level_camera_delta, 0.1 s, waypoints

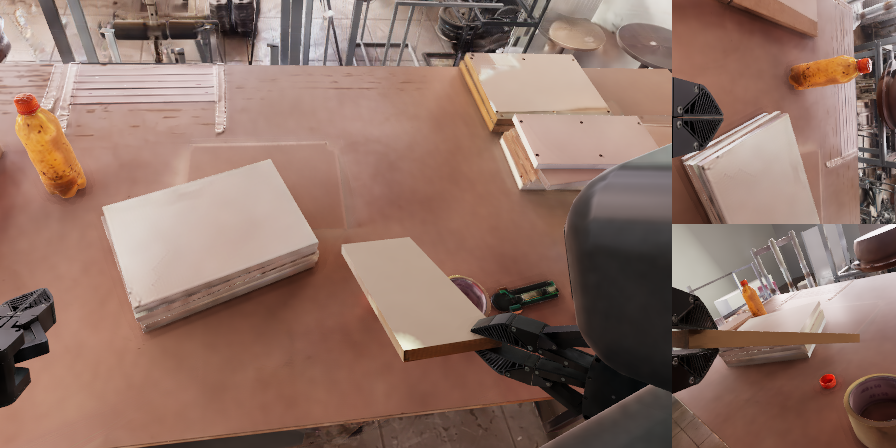R 228 503 228, -76 42 49, 12 84 -53, 16. L -285 537 260, -6 61 79, 100 0 8, 0. Camera 728, 9 80 60, 99 -11 0

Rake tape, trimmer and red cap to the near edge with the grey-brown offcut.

R461521530518502505484 L500500500499501501500
